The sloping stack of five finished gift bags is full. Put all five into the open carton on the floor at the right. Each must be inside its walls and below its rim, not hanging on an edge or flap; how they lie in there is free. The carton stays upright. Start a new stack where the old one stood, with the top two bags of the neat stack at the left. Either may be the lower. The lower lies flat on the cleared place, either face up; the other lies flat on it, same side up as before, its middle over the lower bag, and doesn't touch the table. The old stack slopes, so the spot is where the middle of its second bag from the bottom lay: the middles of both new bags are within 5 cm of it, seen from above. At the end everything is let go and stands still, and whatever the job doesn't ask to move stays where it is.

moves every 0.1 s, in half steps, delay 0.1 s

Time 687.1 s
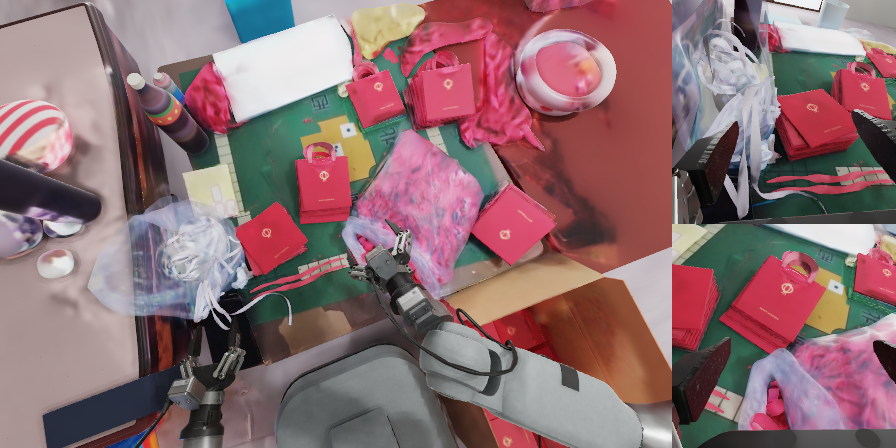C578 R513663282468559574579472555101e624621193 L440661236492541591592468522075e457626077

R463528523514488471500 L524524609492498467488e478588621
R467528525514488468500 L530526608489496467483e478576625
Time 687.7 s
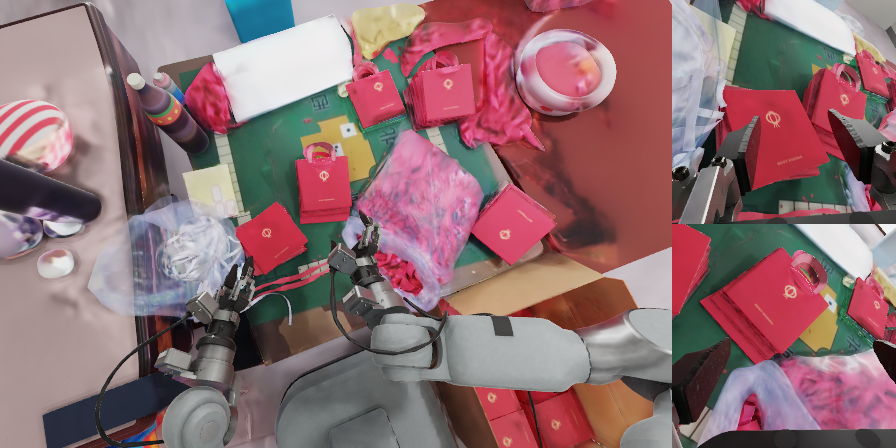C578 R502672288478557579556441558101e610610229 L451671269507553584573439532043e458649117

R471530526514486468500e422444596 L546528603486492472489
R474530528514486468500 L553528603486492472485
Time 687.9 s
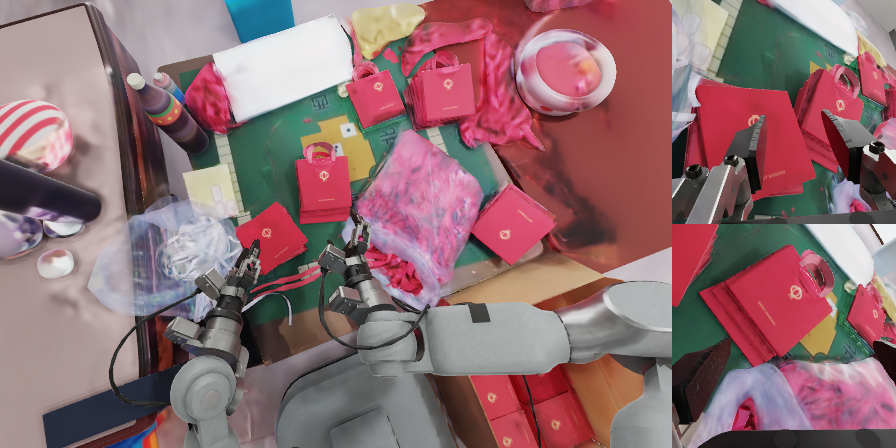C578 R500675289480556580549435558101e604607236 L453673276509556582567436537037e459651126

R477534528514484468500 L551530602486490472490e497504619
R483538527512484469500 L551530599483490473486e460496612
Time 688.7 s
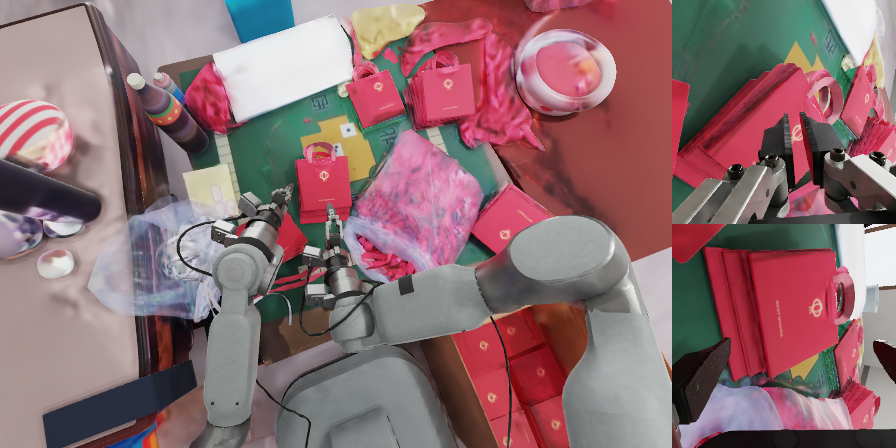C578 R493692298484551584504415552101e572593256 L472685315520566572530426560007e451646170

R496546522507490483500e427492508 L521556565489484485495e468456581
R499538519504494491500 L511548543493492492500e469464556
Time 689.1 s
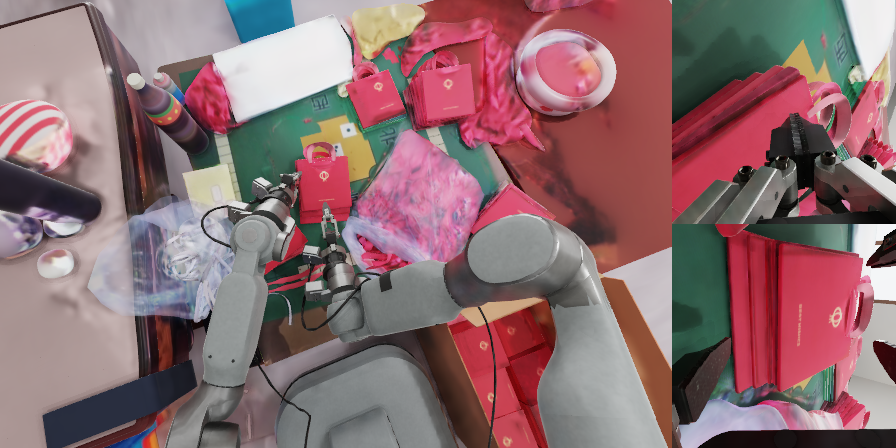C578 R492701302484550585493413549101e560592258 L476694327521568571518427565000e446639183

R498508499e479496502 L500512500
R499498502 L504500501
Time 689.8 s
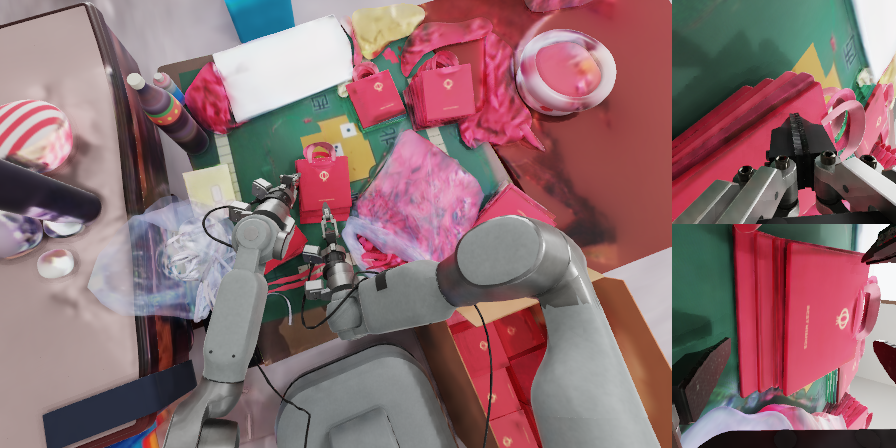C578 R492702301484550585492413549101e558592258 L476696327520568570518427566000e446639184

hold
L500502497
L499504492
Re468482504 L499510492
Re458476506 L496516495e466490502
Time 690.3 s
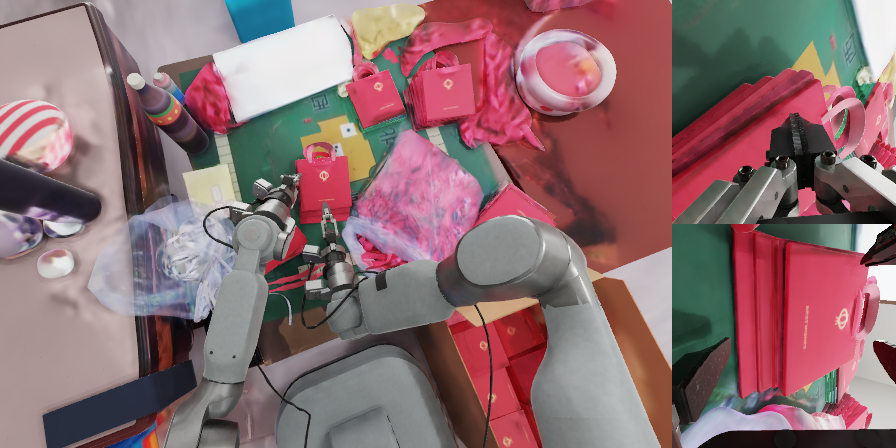C578 R492702301484550585493413549101e557591258 L476696326521568570518427566000e446639184

R496496502 L495514496e458484509
L488516499
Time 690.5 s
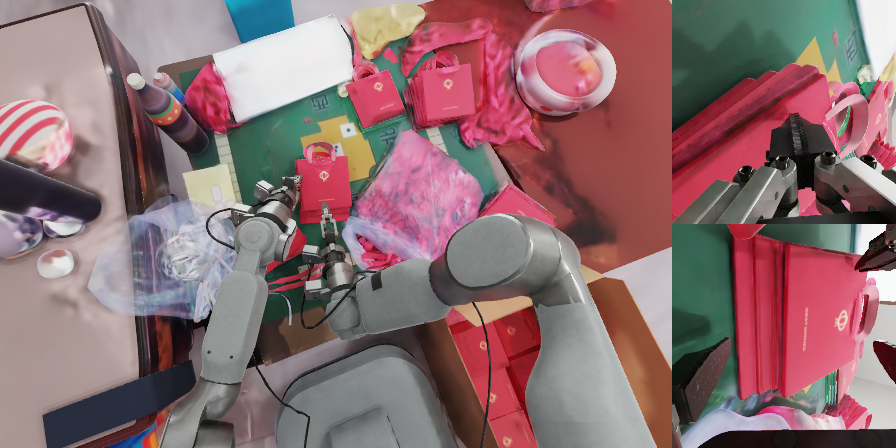C578 R491702301484550585492413549101e554589258 L477697326521568570517427566000e443638184

R504504498 L496514499
R504504498e464482501 L497514498
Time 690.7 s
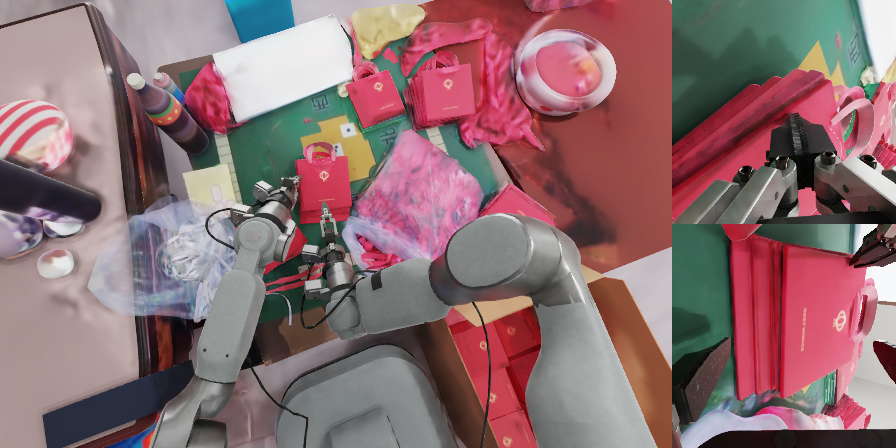C578 R492702302484550585492413549101e553589259 L476699326521568570518427566000e441637184

Re459480502 L500516497e480488507
R500500500500500500500 L500500500
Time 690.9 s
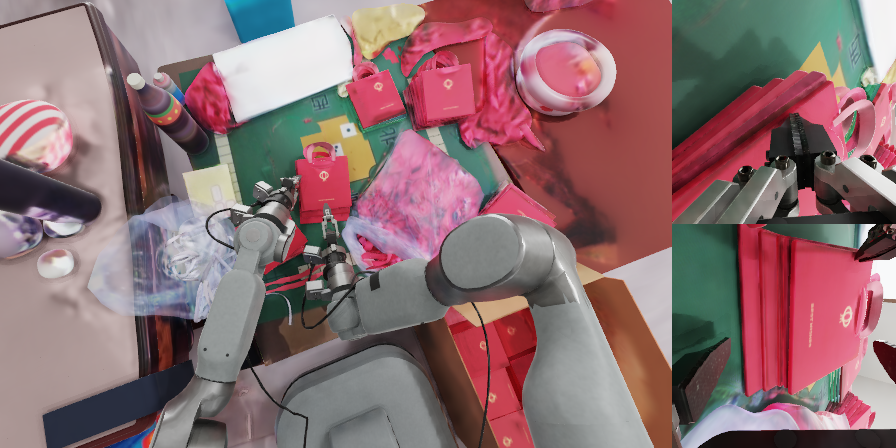C578 R492703301484550585493413550101e552588259 L476699326521568571518426565000e440637185

R500500500500500500500 L500500500500500500500
hold
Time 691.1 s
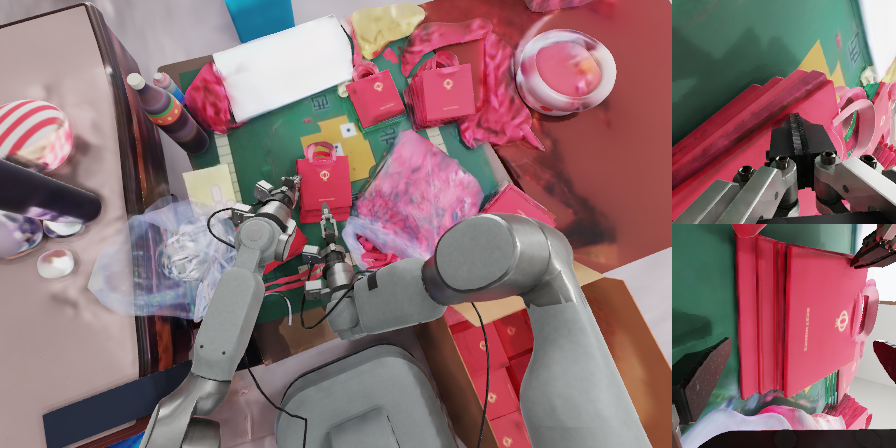C578 R492702301484550585492413549101e550587259 L476699327521568571518426565000e439635186

hold
R502506501 L497508498
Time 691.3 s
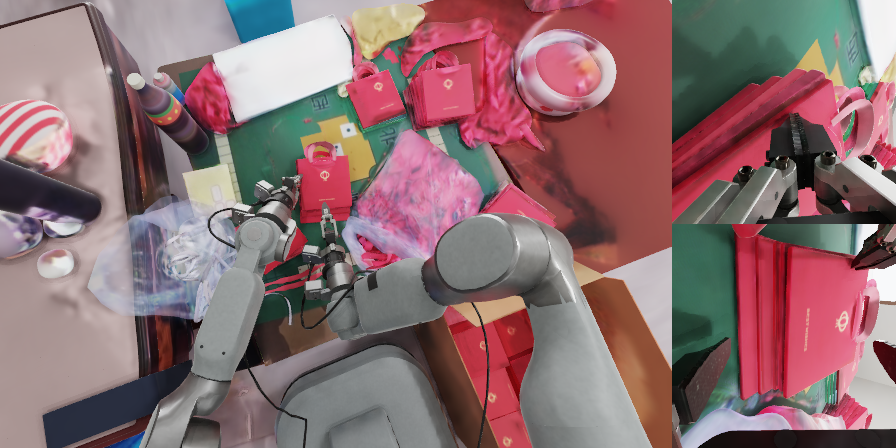C578 R492702301484550585492413549101e550587259 L477699327521567571518426565000e439635186

R500512503e491504498 L497512498e500500500
R500510503 L497510498
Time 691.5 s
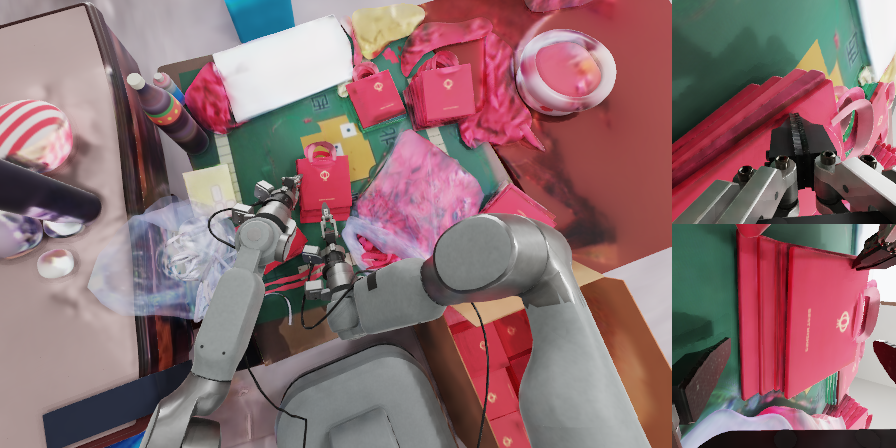C578 R492703302484550585492413549101e550587259 L476699327521567571517426565000e439635186

R500512500 L497510500
R500512500 L496508505
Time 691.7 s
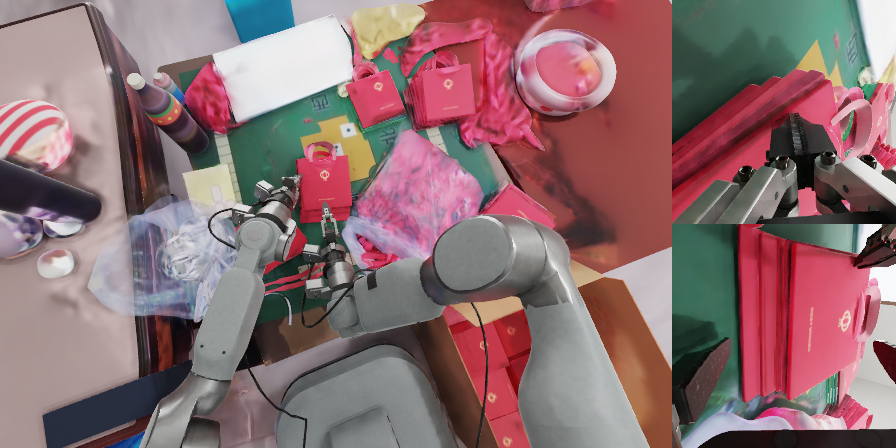C578 R492704302484550585492413549101e550588258 L476699327521567571517426565000e439635186

R500510500 L498508506e485484517
R501510498 L496510505e481482519
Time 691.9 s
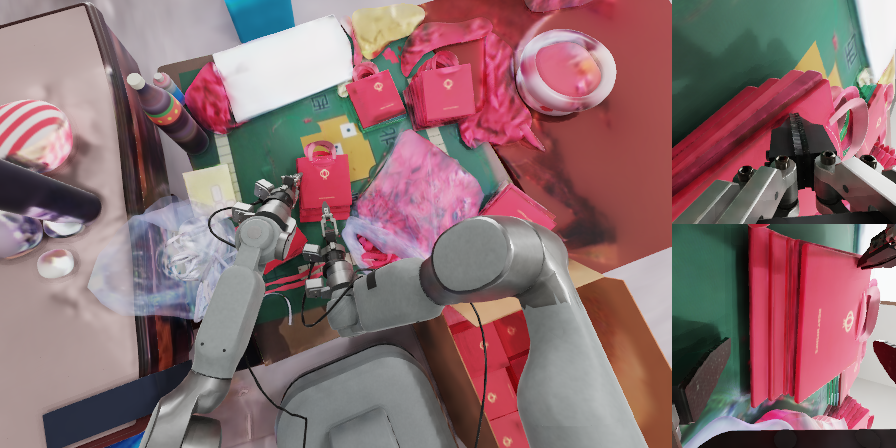C578 R492704302484549585492413549101e550588258 L477699329522566572515425565000e438634187

R500506497 L496510499
R500504497e486494499 L495510496
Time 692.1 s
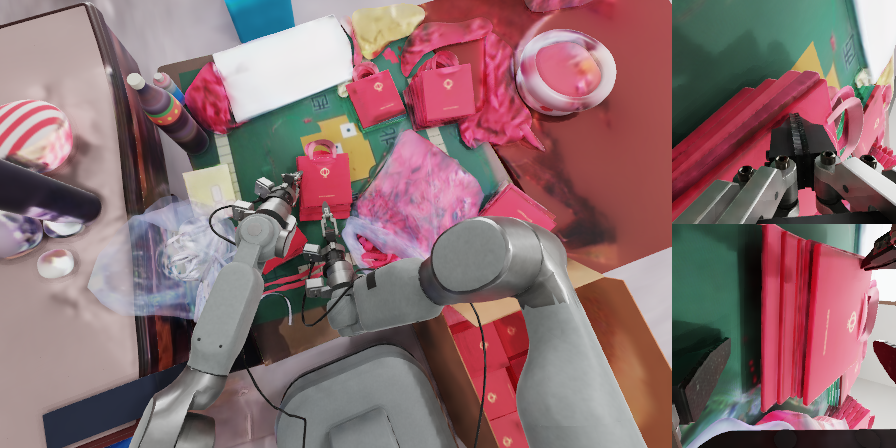C578 R492705303484549585492413549101e549589258 L477699329521567572517425564000e437633189

R500504497e486494499 L496510495
L495510494
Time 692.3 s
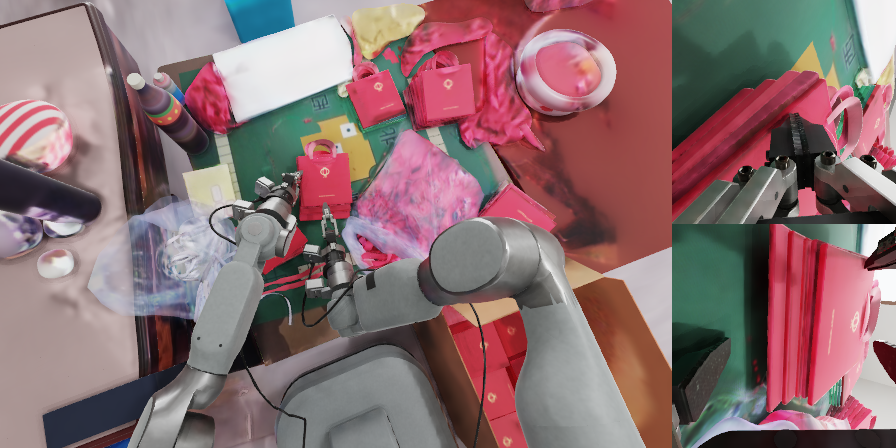C578 R492705302484550585492413549101e549589258 L477699329521567571517425564000e437633189

L495510494
L496510495
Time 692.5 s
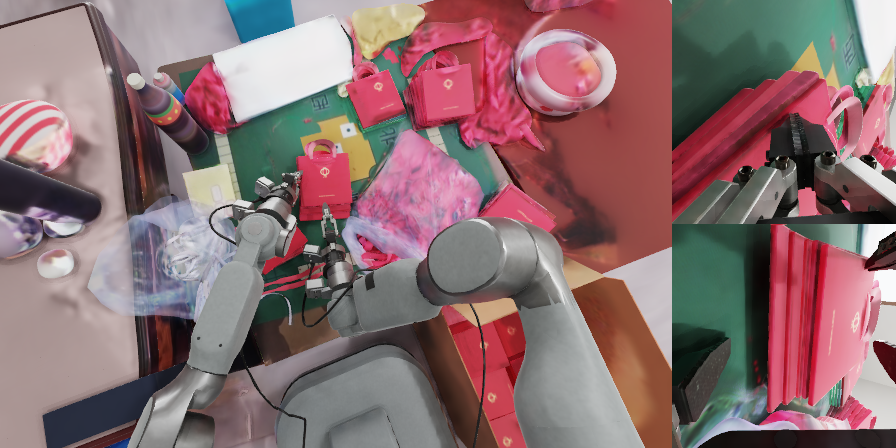C578 R492705302484550585492413549101e548588258 L477699329521567571517425564000e437633189

L496510495
L496510495
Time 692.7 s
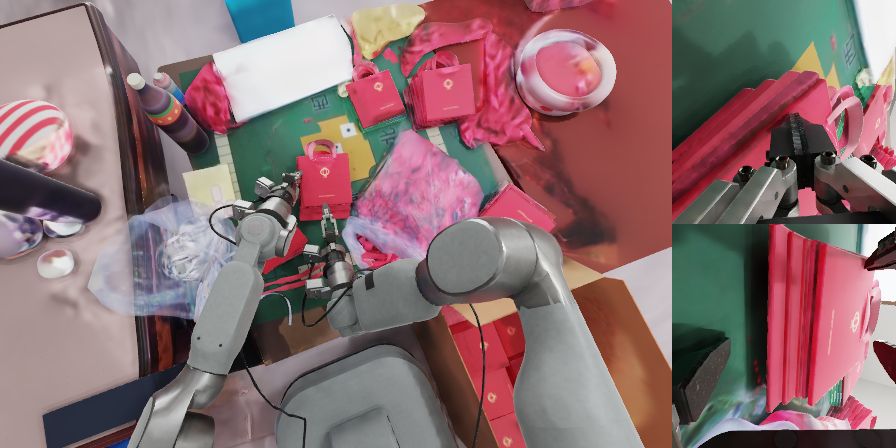C578 R492705302484550585492413549101e548588258 L477699329521567571517425565000e437633189

L496508495
L496508495
R499498514 L496508495496500502500
R499496529 L496508495494500505500
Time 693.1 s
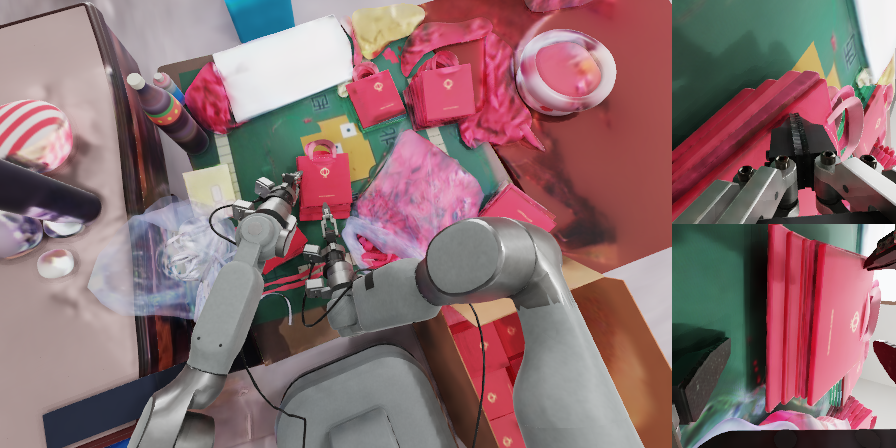C578 R492705302484550585492413549101e548588258 L477699329521567571517426565000e437632189

R494494545 L496508499496500505500
R492496551 L496508502e489486512
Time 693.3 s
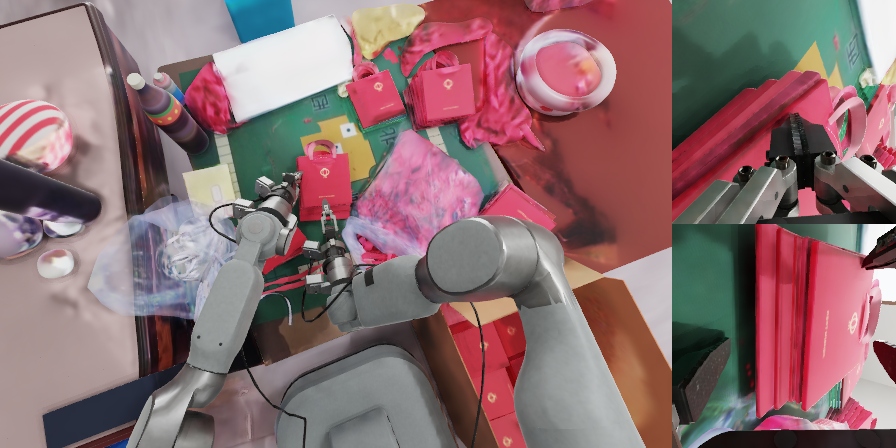C578 R491705307484550585492414550101e547587259 L477699329520568570518427566000e437632190

R491498556 L496508502e485484514
R491498556 L496510502
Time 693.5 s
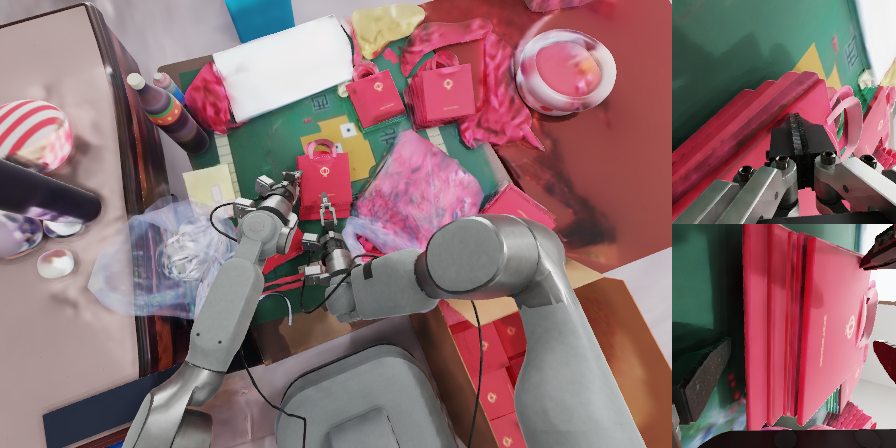C578 R491705310484550585492414550101e547586259 L477699330520568571518427566000e436631191

R491496553 L495510504
R492496548 L495510504
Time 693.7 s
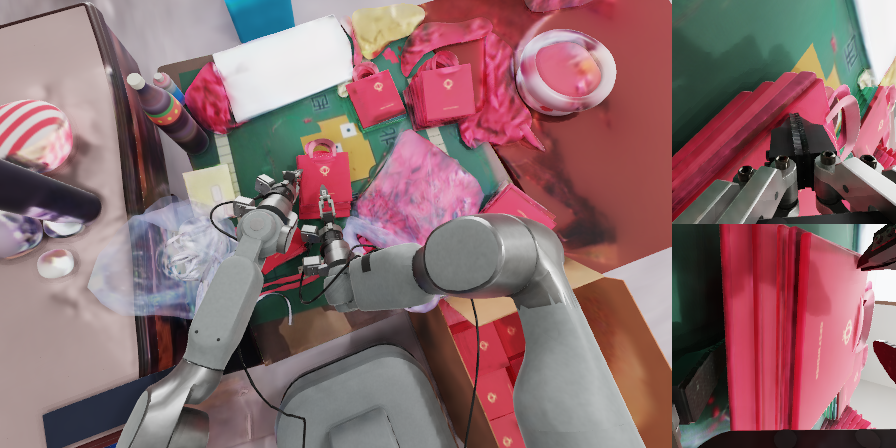C578 R490705316484550585492414550101e546585259 L477699331520568571518427565000e435630192

R495496524503502500483 L493494500
R503496500503502500483 L492478497494498501500e477484508
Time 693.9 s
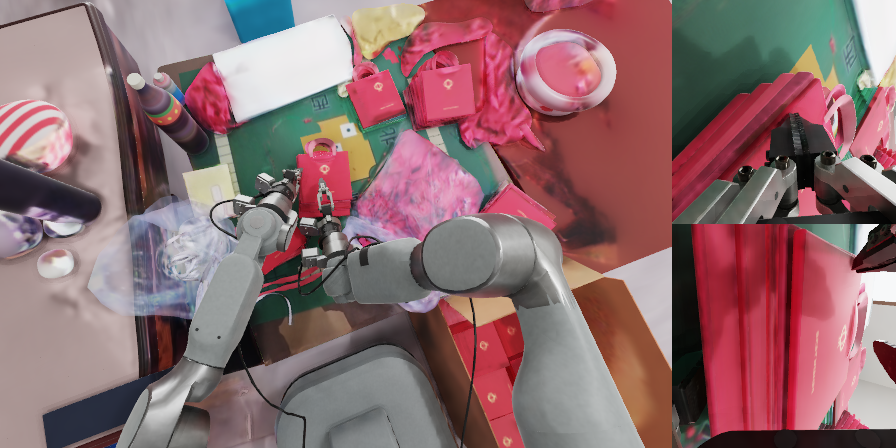C578 R489704321485549586493413549097e546585259 L476699331520568570519427566000e435629193

R501496481504500501465 L478462479488492503500e462480504
R503494480504500501474 L469448468484488505500
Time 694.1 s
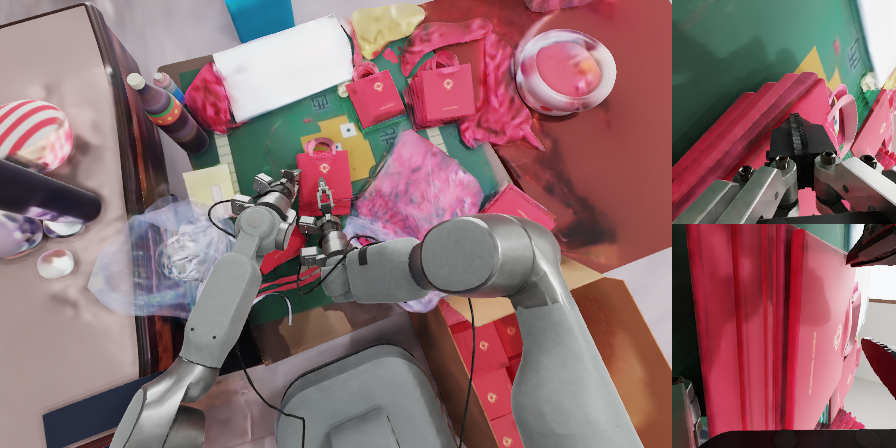C578 R489703320484548586493412547084e545585259 L474698329518571568517430569000e433628193

R506494482506500499460 L472442460482486504500
R505490489507500500469 L473446455480484503500
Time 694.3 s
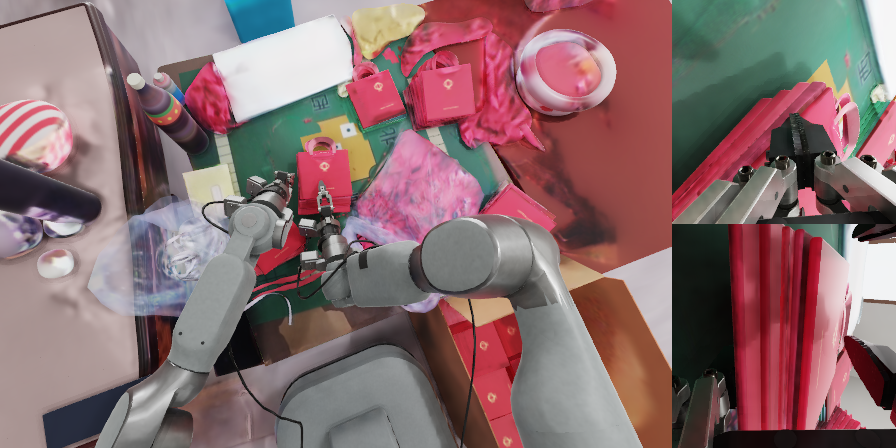C578 R489702319484546588493411545062e546586258 L470695325513577563515436575000e429626193

R505496489504500501460e511512498 L470458453480484500500
R506498492503500500460 L468468452480484500500
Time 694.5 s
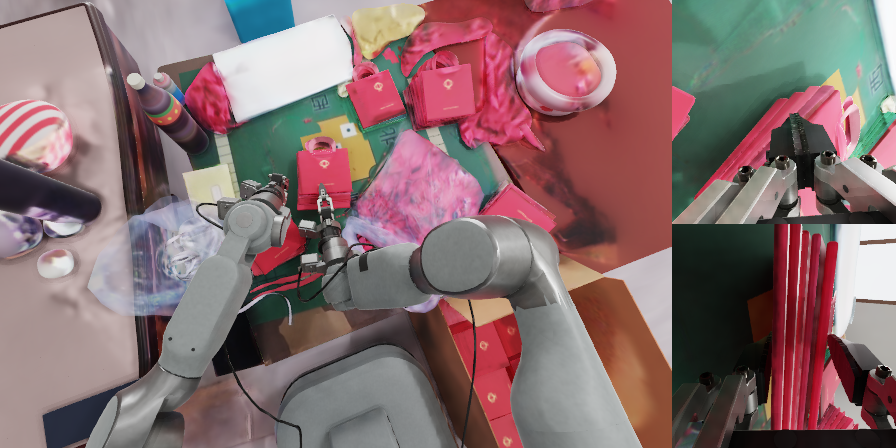C578 R489700318484543589494410542038e546587258 L467690318508583555510445583000e426625193

R504490495503500500463 L464478451480482500500
R501480496502500501464 L468480452478480499500
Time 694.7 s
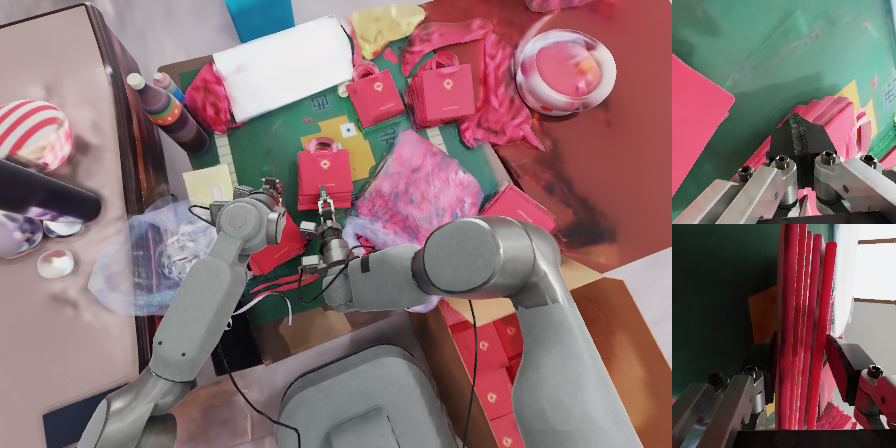C578 R490700317484542589493409542036e547587258 L463690313505587550506450587000e425624192

R502452497500500500464 L467484451478480499500e476476509
R504428501500500500464 L465486452478482499500e474474508
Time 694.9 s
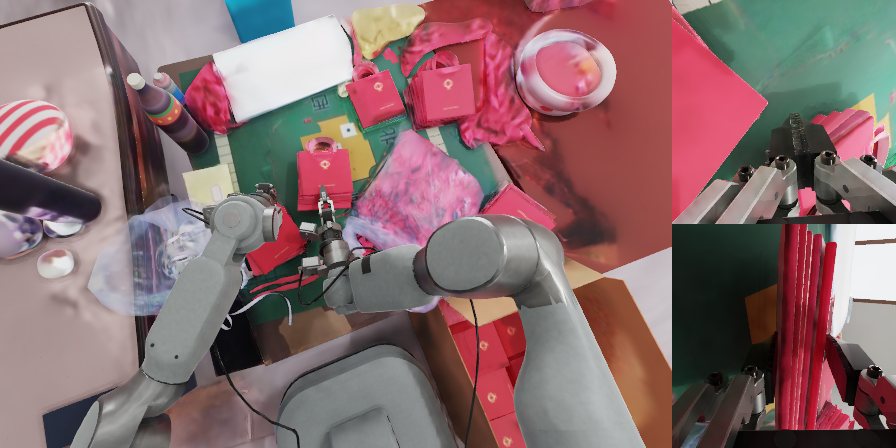C578 R490697317484542589493409542036e548584259 L459689306501592540497460592000e422622193

R508410499503498502490 L462490450479482502500
R513406492504498501490 L465490450478482499500
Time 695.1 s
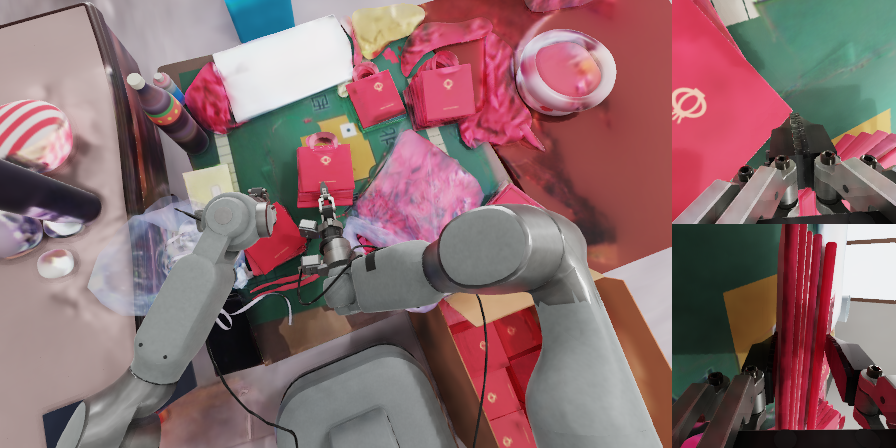C578 R490690317484541590494409541036e550579260 L456689302499594534492466594000e421620194

R521402488506498502490 L465490450478482499500
R521396488508496503490e522416504 L462490450477480501500
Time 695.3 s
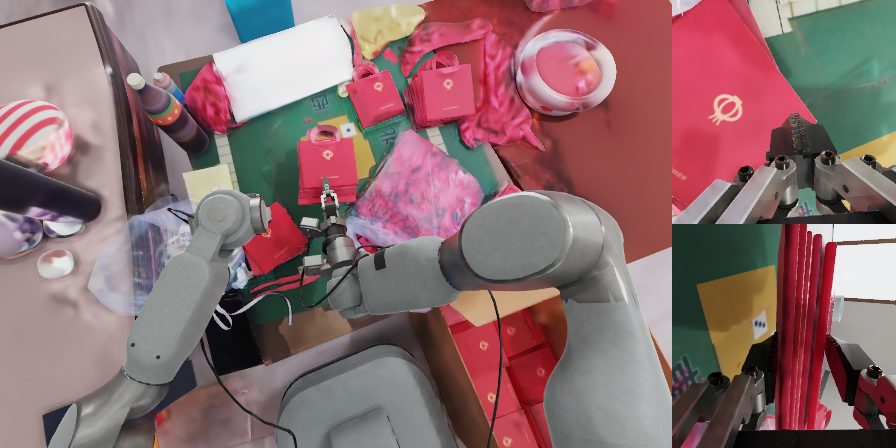C578 R493678316483539591494408538036e554570262 L452689295497597523484477596000e419618194

R514438491e506442502 L477492473487488501500
R502478494 L492494497e488484503
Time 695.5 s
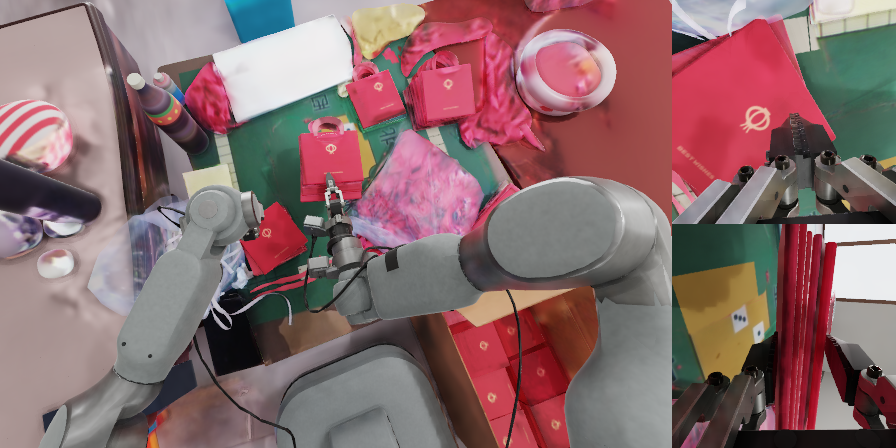C578 R495670316482537591494407536036e556565262 L449688291496598517479483596000e418616195

R499500494 L499496504e489488502
L495496506
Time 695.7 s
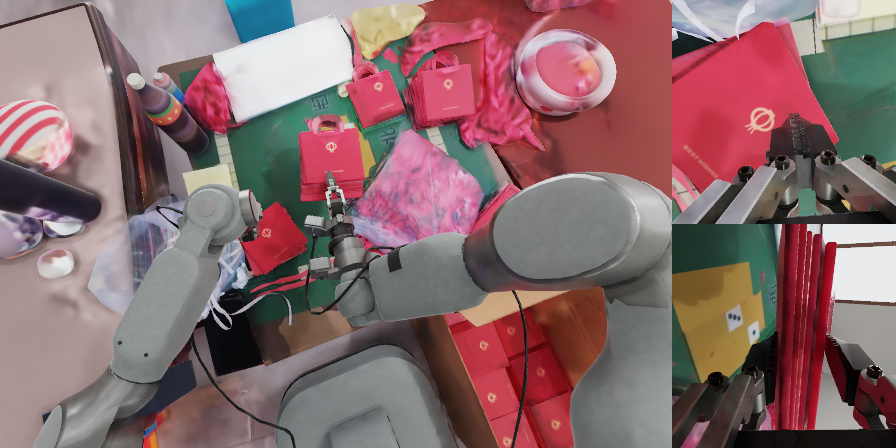C578 R495670316482537591494407537036e556564262 L449688291496599517479483596000e417616195

L496496505
L500496503
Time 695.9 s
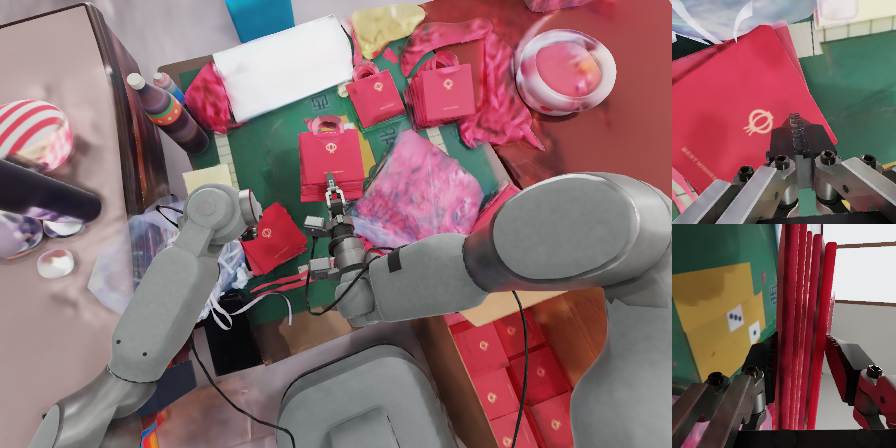C578 R495670315482537591494407537036e556564262 L449688291496599517479483596000e417615195

L500496503
L500496503
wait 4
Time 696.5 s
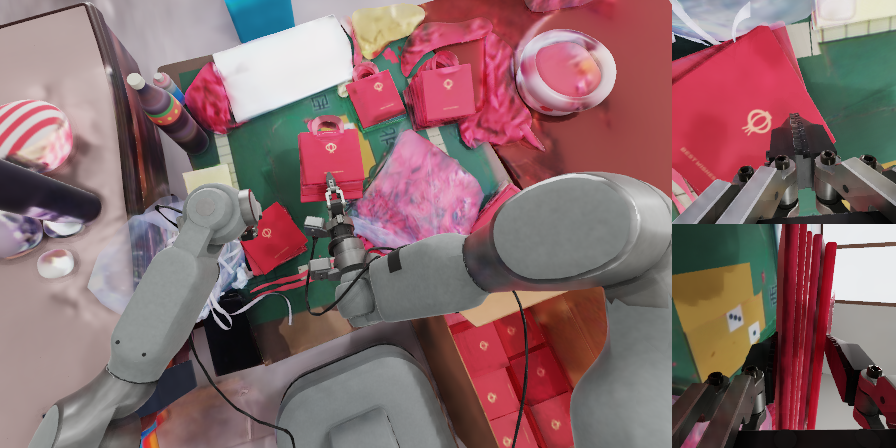C578 R495670315482537591494407537036e556564262 L449688291496598517479482596000e417615195

hold
R502500504e502502501
R510496510502502501490e510502500
R520492520505502504490e524504501
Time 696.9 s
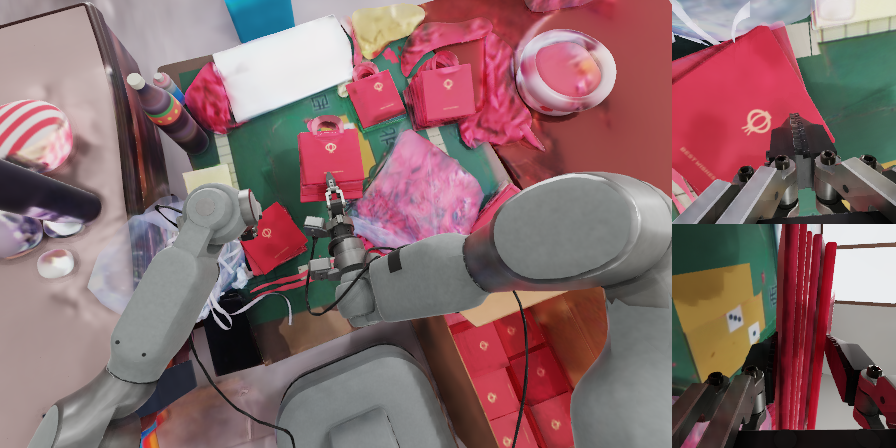C578 R495670315482537591494407536036e556564262 L449688291496598517479482596000e417615195

R532486531507502508490e539506501
R546486539508504509490e553508499
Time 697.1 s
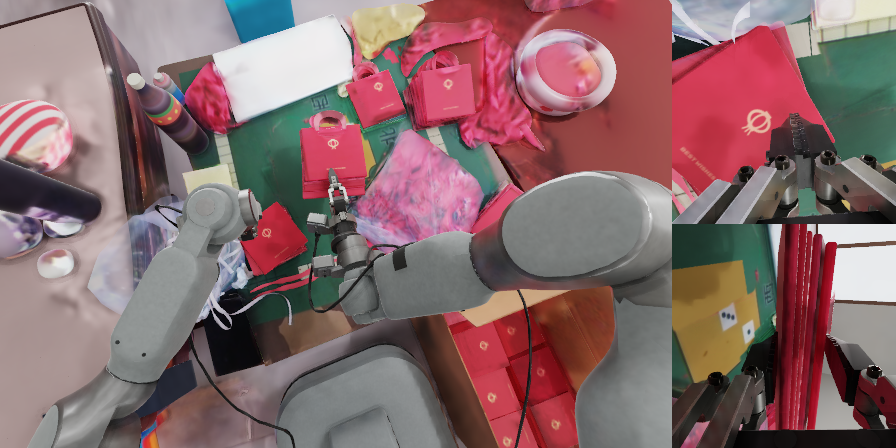C578 R496668318481534592496406534036e559564262 L449688291496598517479482596000e417615195

R561484545510504510490e562510496
R572480548512504511490e574510494
